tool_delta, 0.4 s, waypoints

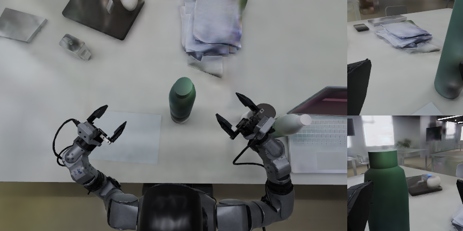R 148 530 139, -70 -23 67, 68 3 73, 79. L -198 624 132, 64 5 77, 77 -3 -64, 80. Camera 850, -1 98 21, 100 1 0

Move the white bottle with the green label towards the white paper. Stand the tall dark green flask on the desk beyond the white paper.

R504574337457498489501 L586568584453521500500
